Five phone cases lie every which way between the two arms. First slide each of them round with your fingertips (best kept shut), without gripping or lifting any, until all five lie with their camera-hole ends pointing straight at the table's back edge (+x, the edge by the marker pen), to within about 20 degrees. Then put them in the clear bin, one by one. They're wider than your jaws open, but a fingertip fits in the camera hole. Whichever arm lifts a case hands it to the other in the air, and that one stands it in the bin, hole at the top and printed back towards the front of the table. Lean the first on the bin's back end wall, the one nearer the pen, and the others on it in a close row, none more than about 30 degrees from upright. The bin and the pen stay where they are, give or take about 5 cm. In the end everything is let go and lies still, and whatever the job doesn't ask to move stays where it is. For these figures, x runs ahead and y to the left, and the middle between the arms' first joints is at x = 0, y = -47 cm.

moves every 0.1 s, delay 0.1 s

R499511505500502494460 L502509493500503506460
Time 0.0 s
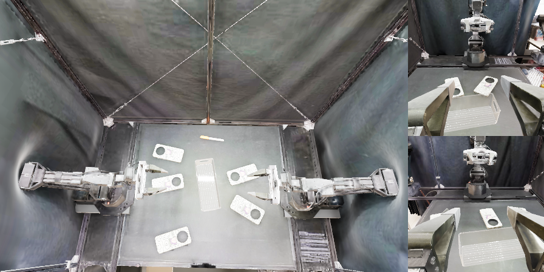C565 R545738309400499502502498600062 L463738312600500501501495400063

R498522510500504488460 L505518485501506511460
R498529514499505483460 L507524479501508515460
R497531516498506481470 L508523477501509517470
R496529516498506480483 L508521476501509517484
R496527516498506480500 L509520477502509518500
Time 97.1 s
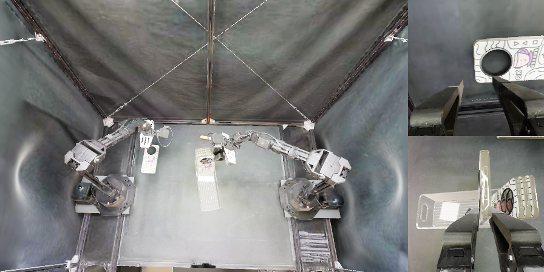C565 R510765344431569478486517598010 L429803380500600501494501400040

R498525498 L496527493
R498530496 L497527494
R498528495 L498522494
R499526496 L497517494
R499524496 L497513494
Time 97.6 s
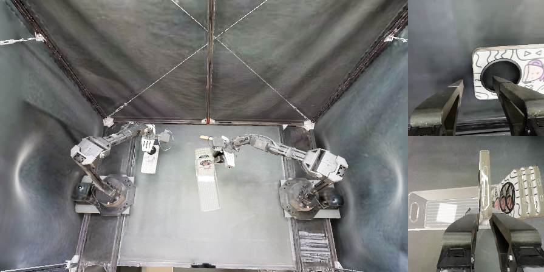C565 R510773344430569479486516598010 L429811379501600501493502400040

R500522496 L496512494
R500517496 L497509494
R499515498 L497507494
R499513500 L497507494
R499514500 L497507494
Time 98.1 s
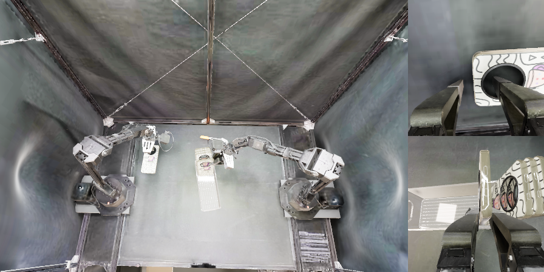C565 R510779344430568479486516598010 L429814379501600502493502400040

R500511500 L497506494
R500510500 L498503496
R500508502 L499501498
R501509503 L500500501
R501507503
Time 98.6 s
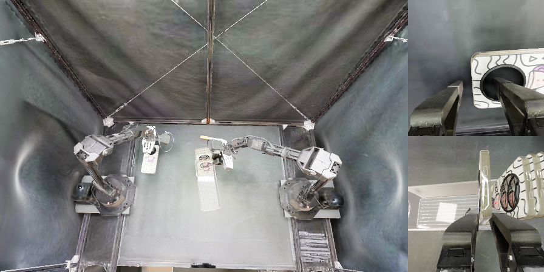C565 R509781344431569478485516598010 L429815379500600501493501400040

R500505502
R500505501
R501505501
R500503501
R500502502
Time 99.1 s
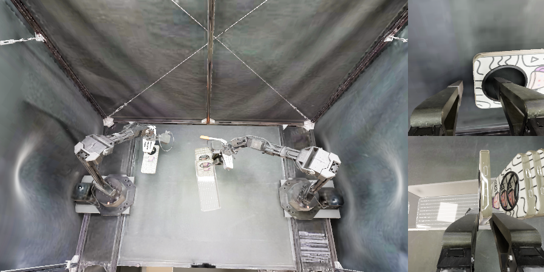C565 R509782344431569478486517597010 L429815379500600500493500400040

R500502502
hold
hold
hold
hold
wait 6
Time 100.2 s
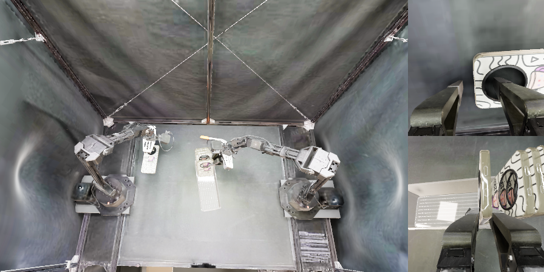C565 R510783345431569478486517597010 L429815379500600500493500400040

hold
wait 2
R500499499500500501514 L500499499500499500460
R500499499500500501505 L500499499500499500460
L500499499500499500474
R501500497 L500500499500500500490
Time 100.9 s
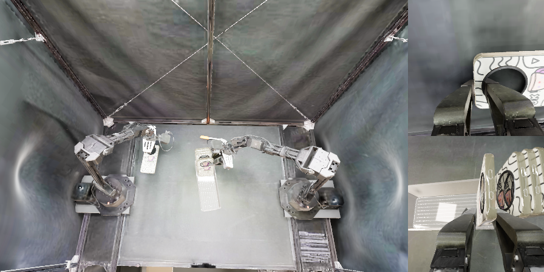C565 R509783345431569478486516598015 L429815379500600500493500400011

R501500496 L500499500500500500490
R501501496 L500500499500500500490
R501501497
R510498499 L500486500
R518495501 L502472499
R520491502 L510463499505501497490
R519491506 L518459499510502494490
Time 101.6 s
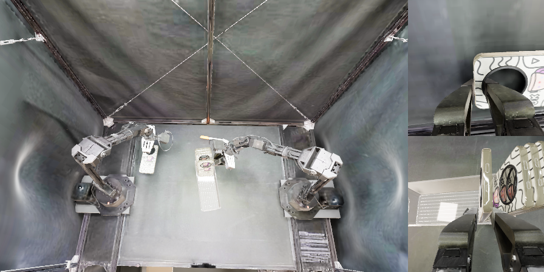C565 R513781345430568478486517598015 L429808378500600500495500400011

R516494504 L522463498511504494490
R513482506496505498526 L527462493513506493490
R511469509492510497526 L531459491516506491490
R500469510490512497515 L532459490517506491490
R488474509491511497500 L530463491517506492490
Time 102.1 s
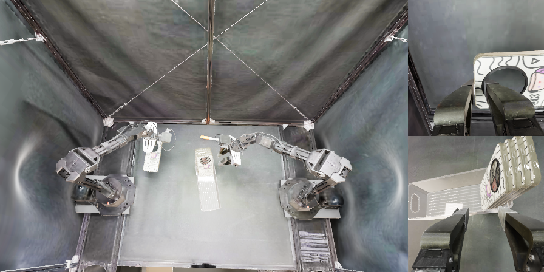C565 R519774347431569478497527596040 L440790377513597522491523403011

R483482507493509498500 L525470493514505493490
R479486507493509498500 L525470493513505493490
R477488508492509497500 L526469493513505493490
R477489508493508497500 L525471493513505493490
R477489509493508497500 L526470492514506493490
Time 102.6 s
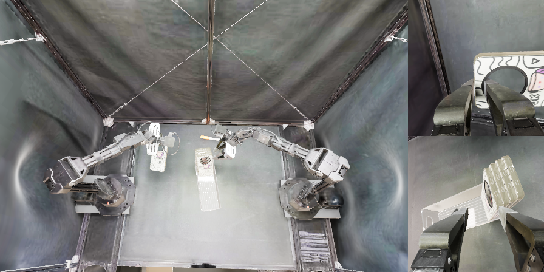C565 R512767351430569481513539591040 L450777373525588539489543410011

R475487509492509497500 L527468493514506493490
R477489508493508498500 L524472493512505494490
R474488508492509498500 L526473493512505494490
R470485510490511497500 L529472494513505493490
R477488507493507498500 L524479496510505495490
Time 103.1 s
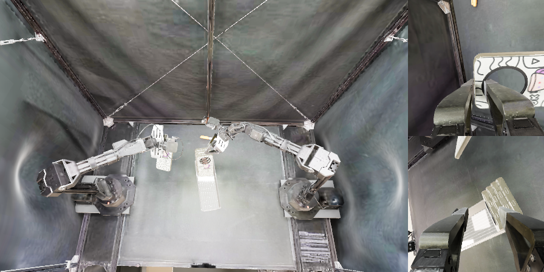C565 R502762356431570482530551580040 L459766370535578553489559420011

R479489506495506498500 L525482495509504495490
R479489507495507498500 L525485496509503495490
R478489505494507498500 L527486494509504495490
R483492503496505499500 L522490496507504497490
R486492503498504499500 L520493497505503497490
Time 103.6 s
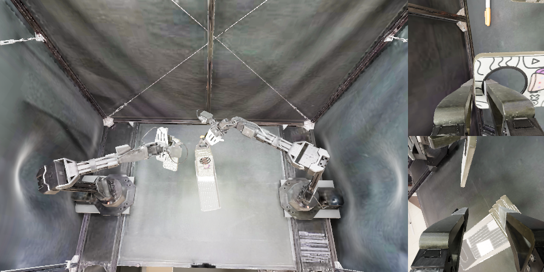C565 R495759358431571482541558571040 L466761367542569559490568428011

R487492503498504500500 L519495498505503497490
R488492503498503500500 L518495498505503497490
R489492503498503500500 L517497497504503498490
R489493503498503500500 L516498496503502499490
R489493502498503500500 L515499496503502499490
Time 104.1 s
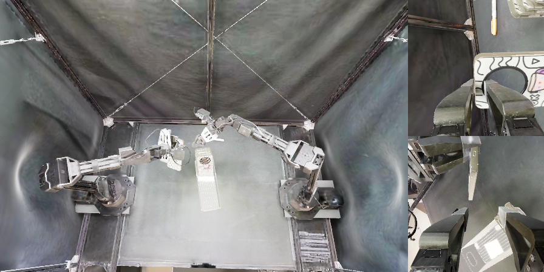C565 R491757360431571483546560565040 L471760367545564562491572432011

R489493502499502500500 L516497496504502498490
R492494501 L513497498503502498490
R495495500 L510498498
R496496500 L508499499
R496496500 L507500499
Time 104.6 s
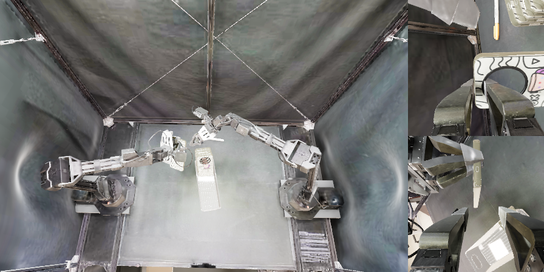C565 R490757360432571483548561563040 L473760366546562564492575434011

R496496500 L507500499
R497496499 L507500499
R497497499 L506498499
R498498500 L504498499
L502498500
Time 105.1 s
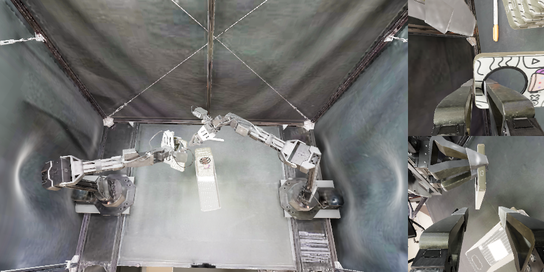C565 R489756360431571483547561564040 L474760366547562563491575434011

L502498500
hold
hold
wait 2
R494509498499501500500
R487517497498502500500
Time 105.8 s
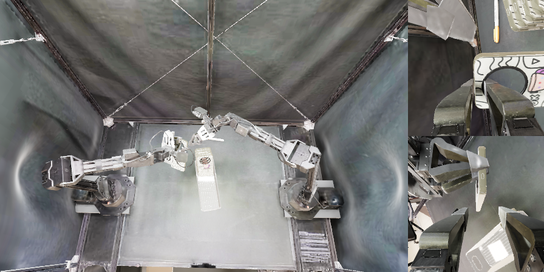C565 R488756360431571484547561564040 L475760366547561563491575434011

R482521495497501501500
R480521493
R482516495
R485513496
R491507498500500500488
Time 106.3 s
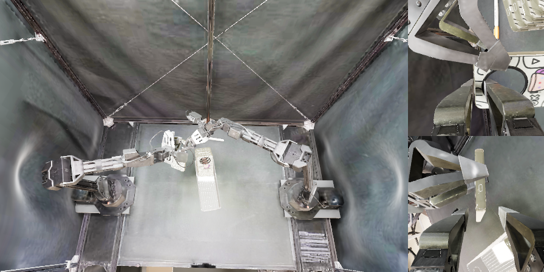C565 R480765358431570483548563561040 L475760366547561563491575434011

R496502500500501500488
R499499500500501500492
hold
hold
hold
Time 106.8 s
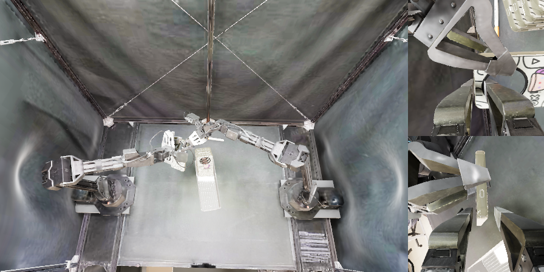C565 R479766358431570483548563561028 L475760366547561563491575434011

hold
R501498500500500501472
R501499500500499500472
R501500500500500500486
R502501501500500500491
R502501502500500500491
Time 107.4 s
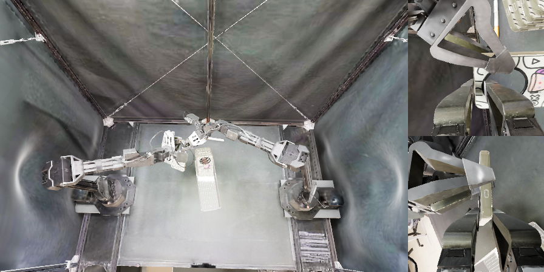C565 R479765357430569483548564561010 L475760366547561563491575434011

R502501502501500500491
R502501502
R502501501
R502500502 L499500499500500500518
R502500501 L499498498500500500518
L493492491500500500514
R500498499 L488486485
R499497499 L483483479500500500535
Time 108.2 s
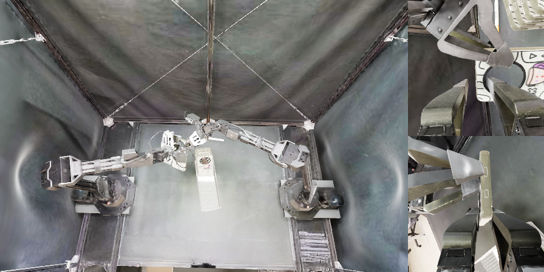C565 R480767358431570483548563561010 L474758364547561564492575434027

R499497499 L479487477499500501534
R508495492504495502491 L475491476499500502521
R517493484509489503491 L474493476
R524491479512486504491 L474494477
R527491477513485504491 L475496478
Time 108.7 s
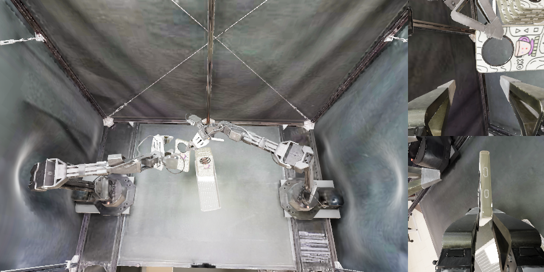C565 R485765355430570482539557572010 L464749354548560564493575435061

R527493476513485505491 L483501486
R527494474513485504491 L492505494
R527496473513485504491 L496508499
R527496473513485504491 L497508500
R528498474513485504491 L497508500
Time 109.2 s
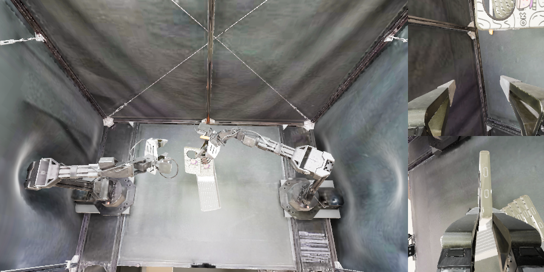C565 R496761346430569481518542589010 L461747350548560564492575435061

R527499474512485503491 L498508500
R517502481507490501491 L499506500
R515504486506491501491 L499504500
R516507489506491501491 L500503500
R517507490506491501491 L500502500
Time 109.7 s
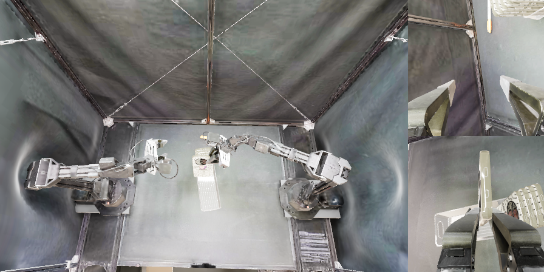C565 R506758338430568480496525597010 L460748350547561564491575434061

R512507493504495500491
R507510499502497499491
R503512505501497499491
R501514508
R500514508500499499491
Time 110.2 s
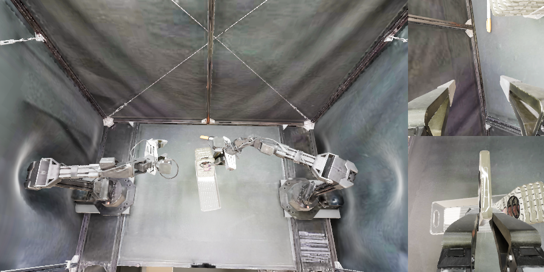C565 R510758338429568479488517598010 L460748350547561564491575434061

R500516507499499498491
R500518507499498498491
R500518507499499497491
R499516504498500497491
R499515501497500497491
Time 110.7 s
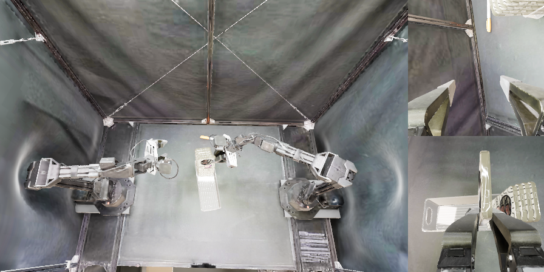C565 R510759340429567480486514598010 L460749350547561564491575434061

R499514500497500497491
R499513500497500497491
R498513500497500497491
R498513500497500497491
R499509501
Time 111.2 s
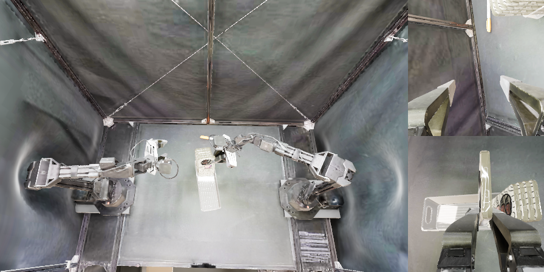C565 R510761340430568478485516598010 L460749350547561564491575434061

R499505501
R499502500
hold
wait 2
R499511499
R499522498501500500491
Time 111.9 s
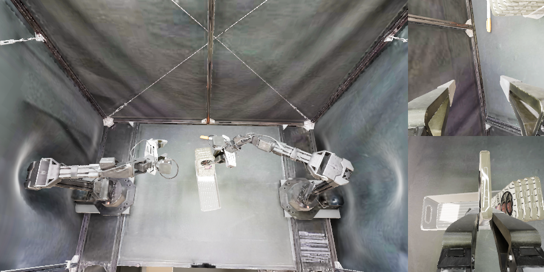C565 R510763341431569478486517597010 L460749350547561564491575434061

R499531497
R500532496
R500525495
R500522496
R501519496
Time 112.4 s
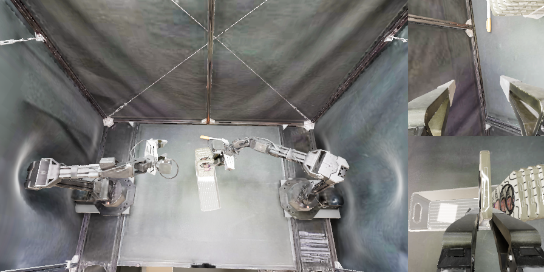C565 R510775341430569479487516598010 L460749350547561564491575434061

R501517496
R501514496
R500512497
R500510498
R501510499
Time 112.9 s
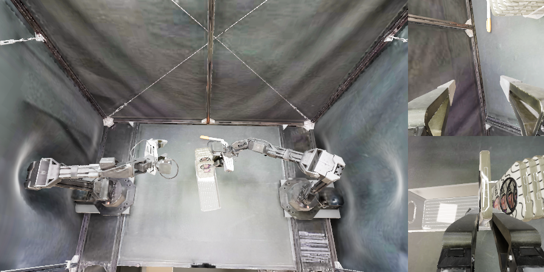C565 R510780341430569479487516598010 L460749350547561564491575434061

R501508499
R502507501
R501506502
R501505502
R502503501
